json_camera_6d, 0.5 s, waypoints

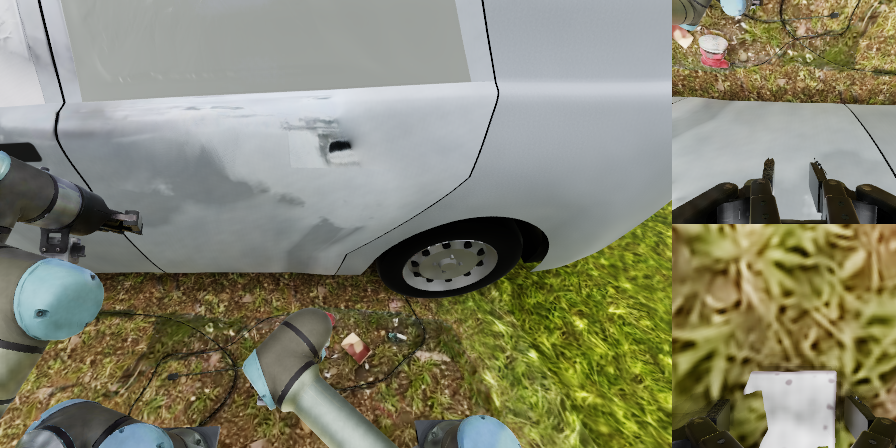R -257 668 1275, -2 65 76, -100 -3 -1, 88. L -422 8 640, -2 22 98, -100 1 -2, 31. Camera 1409, 2 -65 -76
{"right": {"position": [-0.257, 0.668, 1.275], "rotation": [-0.015, 0.761, -0.648, -1.000, -0.026, -0.007], "gripper": 0.088}, "left": {"position": [-0.422, 0.008, 0.640], "rotation": [0.015, 0.976, -0.218, -1.000, 0.010, -0.024], "gripper": 0.031}}

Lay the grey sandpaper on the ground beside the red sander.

{"right": {"position": [-0.259, 0.661, 1.268], "rotation": [-0.015, 0.761, -0.648, -1.000, -0.026, -0.007], "gripper": 0.087}, "left": {"position": [-0.422, 0.008, 0.640], "rotation": [0.015, 0.976, -0.218, -1.000, 0.010, -0.024], "gripper": 0.030}}
